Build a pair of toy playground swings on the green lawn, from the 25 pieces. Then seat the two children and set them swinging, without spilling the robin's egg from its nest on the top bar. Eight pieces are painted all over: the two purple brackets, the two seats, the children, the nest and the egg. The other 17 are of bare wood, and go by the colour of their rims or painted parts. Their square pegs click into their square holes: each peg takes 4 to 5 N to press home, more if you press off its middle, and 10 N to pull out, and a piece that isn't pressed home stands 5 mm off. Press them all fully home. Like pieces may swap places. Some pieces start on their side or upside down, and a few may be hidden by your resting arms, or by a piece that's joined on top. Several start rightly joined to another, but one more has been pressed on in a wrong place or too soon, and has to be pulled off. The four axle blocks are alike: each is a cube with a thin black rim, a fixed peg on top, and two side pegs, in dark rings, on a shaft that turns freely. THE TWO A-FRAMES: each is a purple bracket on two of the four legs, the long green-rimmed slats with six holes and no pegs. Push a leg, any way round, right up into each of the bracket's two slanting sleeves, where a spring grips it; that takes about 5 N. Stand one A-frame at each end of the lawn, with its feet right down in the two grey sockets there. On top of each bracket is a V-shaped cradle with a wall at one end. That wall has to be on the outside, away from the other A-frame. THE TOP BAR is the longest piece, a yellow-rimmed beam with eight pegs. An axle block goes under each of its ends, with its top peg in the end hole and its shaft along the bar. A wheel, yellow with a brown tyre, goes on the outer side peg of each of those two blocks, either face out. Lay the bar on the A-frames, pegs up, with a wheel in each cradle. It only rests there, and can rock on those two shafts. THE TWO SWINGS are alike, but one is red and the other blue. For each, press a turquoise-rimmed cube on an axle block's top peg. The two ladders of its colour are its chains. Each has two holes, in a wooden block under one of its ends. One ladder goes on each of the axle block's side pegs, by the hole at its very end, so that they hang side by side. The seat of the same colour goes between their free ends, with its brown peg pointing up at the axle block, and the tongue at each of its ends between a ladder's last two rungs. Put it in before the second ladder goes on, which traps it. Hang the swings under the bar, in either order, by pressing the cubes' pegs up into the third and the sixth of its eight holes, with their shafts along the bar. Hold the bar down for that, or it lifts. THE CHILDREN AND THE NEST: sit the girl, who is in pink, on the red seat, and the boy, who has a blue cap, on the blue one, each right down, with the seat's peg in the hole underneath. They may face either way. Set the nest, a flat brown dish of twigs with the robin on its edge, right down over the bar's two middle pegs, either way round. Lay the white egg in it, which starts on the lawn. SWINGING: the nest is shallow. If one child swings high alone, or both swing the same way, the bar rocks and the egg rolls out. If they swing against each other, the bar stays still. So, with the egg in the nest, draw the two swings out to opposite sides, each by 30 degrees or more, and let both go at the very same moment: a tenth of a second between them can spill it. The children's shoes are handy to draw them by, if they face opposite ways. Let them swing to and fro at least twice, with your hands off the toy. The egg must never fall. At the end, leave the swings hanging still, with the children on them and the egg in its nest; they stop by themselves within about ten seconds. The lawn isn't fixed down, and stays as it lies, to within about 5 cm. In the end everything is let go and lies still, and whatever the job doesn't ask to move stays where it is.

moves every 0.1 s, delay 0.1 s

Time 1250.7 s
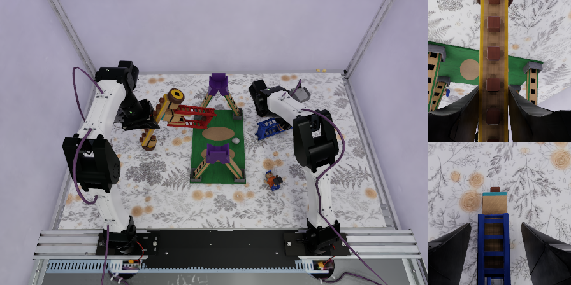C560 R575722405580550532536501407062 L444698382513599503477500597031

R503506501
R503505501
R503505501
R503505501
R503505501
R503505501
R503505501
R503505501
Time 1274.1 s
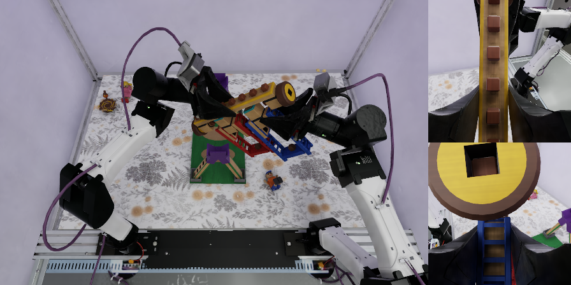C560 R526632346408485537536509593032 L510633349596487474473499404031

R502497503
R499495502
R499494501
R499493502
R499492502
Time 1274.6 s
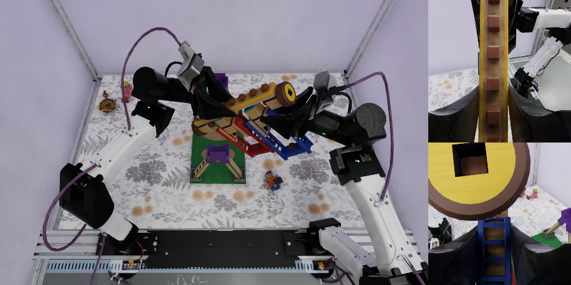C560 R526632346408486537536510593032 L510633349596487474473499404031

R499492502
R499492502
R499492502
R500492502501502502490
R500492502502502502490
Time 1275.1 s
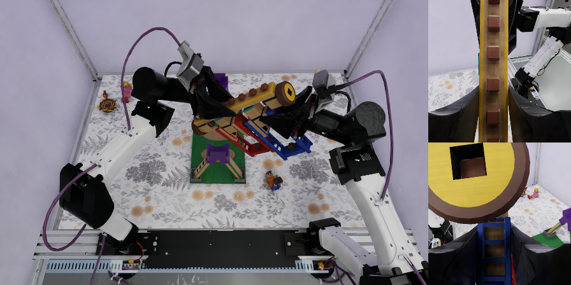C560 R526632346408486537535511593032 L510632349596487474474499404031

R500492502502502502490
R500492502502502502490
R500492502502502502490
R500492502502502502490
R501492502502502502490
R501492502
R501493502
R501493502
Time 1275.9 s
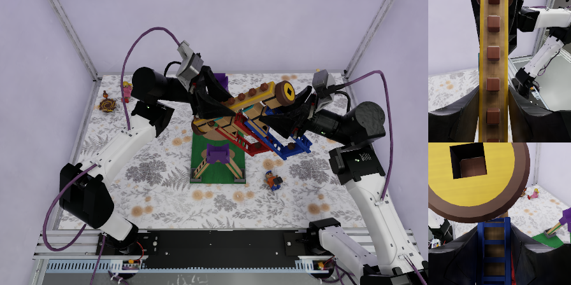C560 R526632347408486537536512593032 L510632349596487474474500403031

R501493502
R501493502
R501493502
R501493502
R501493501
R501493501
R501493501
R501493499
R501493497502500501490
R502492498
R504491498502501501490
R504491497
R504491496
R505490495
R505489494
R505488493
R504488492
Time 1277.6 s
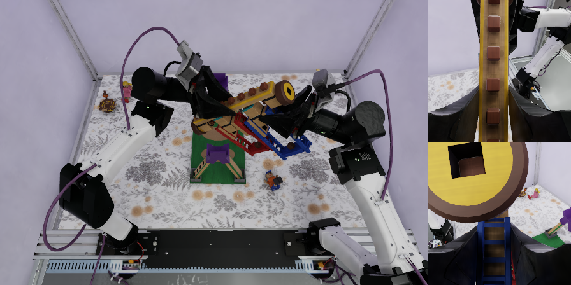C560 R526632347408486537536513593032 L510632349596487474474500403031

R504488492503500501490
R504488492504500501490
R504488492504500501490
R504488492504500501490
R504488492504500501490
R504488492504500501490
R504488492504500501490
R504488493504500501490
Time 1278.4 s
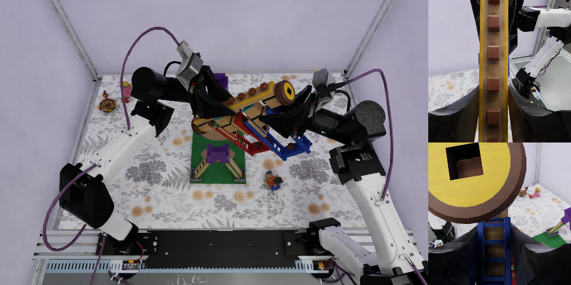C560 R526632346408486537536514592032 L510632349596487474474500403031

R503489493505500501490
R503489493505500500490
R503489493505500500490
R503489493505500500490
R503489494505500501490
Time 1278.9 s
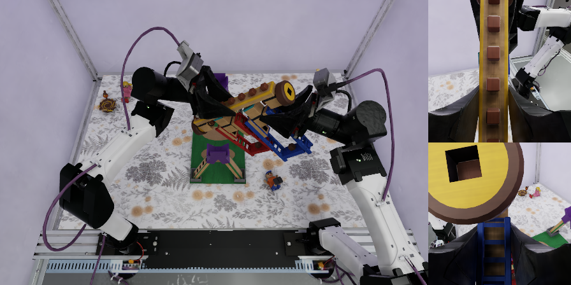C560 R526632346408487538536515592032 L510632349596487474474500404031

R503489494506500501490
R503489494506500501490
R502487490507499501490 L499502504499498500490
R500485487508498501490 L498503509498497501490
R500484485509497501490 L498504510498496501490
R501483485509497501490 L498504512498496501490
R501483485510497501490 L498505513497496500490
R501482484510497501490 L498506514497495500490
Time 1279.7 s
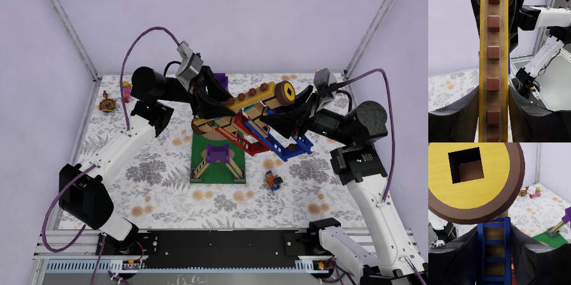C560 R526631346408486538536515592032 L510632349596487474474500403031

R501482483510496501490 L499506514496495500490
R501481482511496501490 L499507515496495501490
R501482483511496500490 L499507515496495501490
R500482483511496500490 L499507515496495501490
R500482483510496500490 L499507515496496500490
R500482483510496500490 L499507515496496500490
R501483485510496500490 L500506512497496500490
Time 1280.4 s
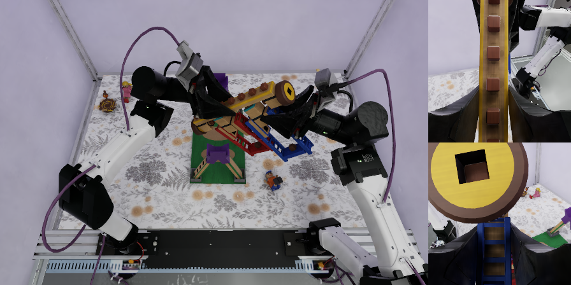C560 R526631345409486538536515592032 L510632349596487475474500403031

R501485486509497500490 L501506509497498501490
R501489490508498500490 L502505506497499501490
R502490492507499500490 L501504505498499500490
R502491493507499500490 L501504505
R502492494506499500490 L501503503
R502493495505500500490 L501503502499500500490
R502493495506499500490 L501503502
R502493495506499500490 L501503502
R502493495506499500490 L501503502
R501493494506499500490 L501503502
R501493494506499500490 L501503502
R501493495505499500490 L501503502
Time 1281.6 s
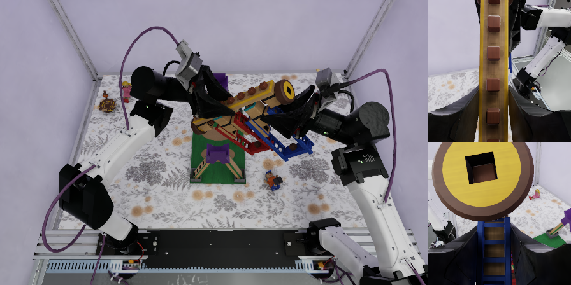C560 R526630345409485538536513592032 L509632349596487475475500403031

R501494495505499500490 L501504502
R501494495505499500490 L501504503
R501494495505499500490 L501504503
R501494495505499500490 L501504503
R501494495504499500490 L501504503
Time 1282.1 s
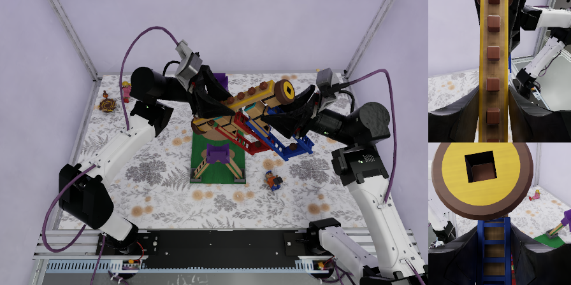C560 R526630345408485537536513593032 L509631349596486475474501403031

R501495495504499500490 L501504503
R501495496504499500490 L501505503
R501495496504499500490 L501505503
R501495496504499500490 L501504503
R501495496504499500490 L501504503
R501495496504499500490 L501504503
R501495496504500500490 L501504503
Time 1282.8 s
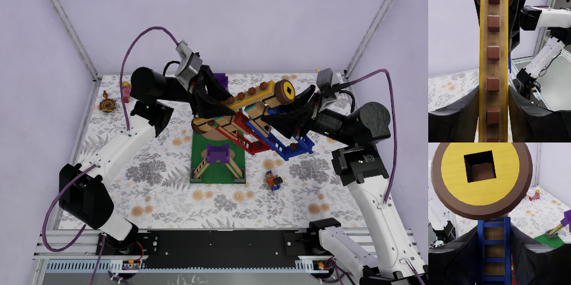C560 R527629345408485537535512593032 L510631349596486474474501403031

R500495496504500500490 L500505504
R500495497503500500490 L500505504
R500495497 L500505504
R500496497 L500505504
R500496497 L500505504
R500496497 L500505504
R500495497 L500505504
R499494493504498500490 L499505508497498501490
R497493490504497500490 L498506511497496501490
R497492488505496500490 L499506512496496501490
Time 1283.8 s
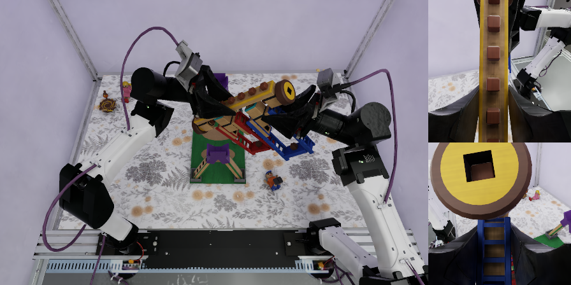C560 R527629345408485537535512593032 L510631349596486474474502403031

R497492487505496500490 L499507513496496501490
R498491487506496500490 L499507514495495501490
R498491486506496500490 L500507514495495501490
R498491486506496500490 L500507514495495501490
R498491486506496500490 L499507514495495501490
R498491487506496500490 L499507514495495501490
R498491487506496500490 L500507514495495501490
R498491488505497500490 L500507511495496501490
R498492490505497500490 L501506508496497501490
R499492490505497500490 L501506508496497501490
R499493492504498500490 L501506507496498501490
R501494494504499500490 L501505505497498501490
R501494495504500500490 L501504504497499501490
R501495496504500500490 L501504503
R499495495504499500490 L501504504
R500495495503499500490 L501504504
R500495495503499500490 L500504504
R500495495504499500490 L500504504498499501490
R499495495504499500490 L500504504
R499494495504499500490 L501504504498499501490
R499495495504499500490 L501504504
R500495495503499500490 L501504504
R500494495503499500490 L500504504498499501490
R500494495504499500490 L500504504498499501490
R499495495504499500490 L501504504498499501490
R499495495504499500490 L501504503
R499495495503499500490 L501504504
R500495495503499500490 L501504504498499501490
R500495495503499500490 L501504504498499501490
R500495495504499500490 L501504504498499501490
R499495495504499500490 L500504504497499501490
R499495495504499500490 L500504504497499501490
R499495495504499500490 L501504503
R500495495503499500490 L501504503
R500495495503499500490 L501504503
R500495495503499500490 L501504503
R500495495503499500490 L501504503
R500495495503499500490 L501504503
R500495495503499500490 L501504503
R499495495503499500490 L500504503
R499495495503499500490 L500504502
R500495495503499500490 L500504502
R500495495503499500490 L500504502
R500495498506498501490 L501504501
R501495501509497503490 L501505499498501502490
R500495501511496503490 L501505499
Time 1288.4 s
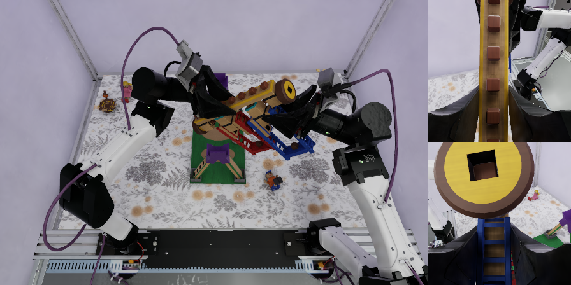C560 R527629345408484536535510593032 L510631349596486475475500403031

R499497503512495504490 L500505499
R498497502511494504490 L498504501
R498497503511494504490 L498504501
R498497502509496504490 L498504501
R499496502506499503490 L498504501
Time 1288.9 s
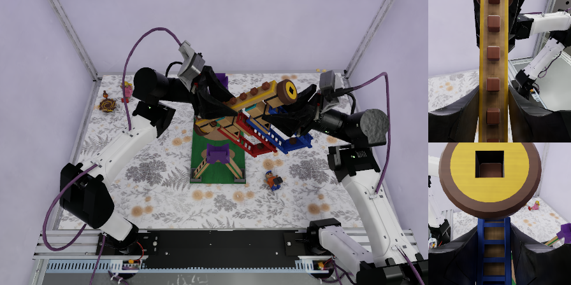C560 R527629346406478527527500596032 L511632349596486475474499403031

R497491500505500504490 L499509500499502503490
R495486499505501504490 L501514499497504504490
R495483498506501505490 L502518498496505505490
R496481498507502505490 L503521498495506506490
R497479498508502505490 L503523498494505507490
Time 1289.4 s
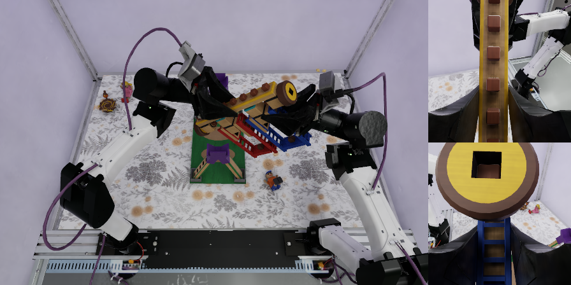C560 R526629346406477525526498596032 L511632348595486473473500404031

R498476497508503506490 L503525499493505508490
R498477497509503508490 L503524500493505507490
R498477497509503509490 L502523500493505507490
R498477496508504508490 L502523500493505507490
R498477496506505506490 L502523500492504507490
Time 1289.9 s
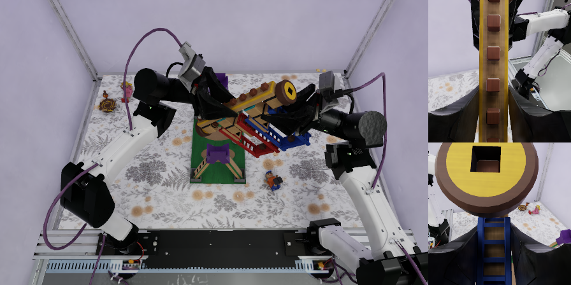C560 R526629346406476524526497597032 L511632348595486473473501404031

R499477498506505504490 L502524500492504508490
R500477500506504502490 L502524500492504508490
R500476498508504504490 L502522500492504507490
R499476497509503506490 L502521500493505507490
R499476497509503507490 L502521500493505507490
